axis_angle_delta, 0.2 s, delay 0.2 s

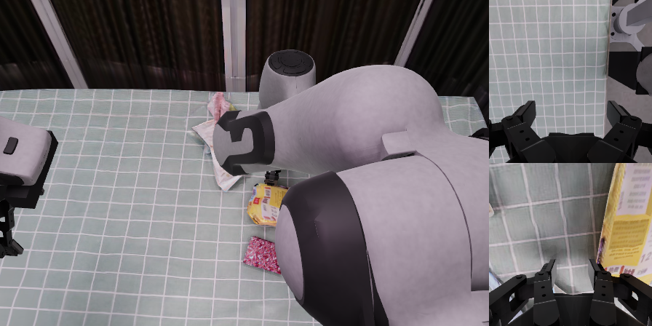R 564 -106 37, -2 3 -100, -100 8 2, 40. L 318 245 290, -5 1 -100, -100 0 5, 85. Camera 84 -80 887, 50 3 -86, 7 -100 0

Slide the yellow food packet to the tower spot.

right position: -1.5 0.2 -1.0; rotation: -0.50 -0.27 0.82 3.2; gripper: 4.0
